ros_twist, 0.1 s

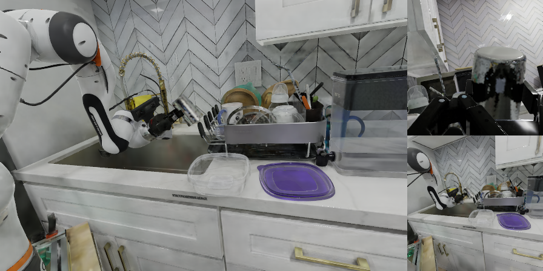R 520 116 425, 37 -82 43, -85 -49 -20, 59. Camera 184 -480 557, 53 78 -33, 80 -59 -11

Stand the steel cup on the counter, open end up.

twist: {linear: {x: -0.040, y: -0.017, z: -0.020}, angular: {x: 0.04, y: -0.71, z: 0.20}}
gripper: {position: 0.019}
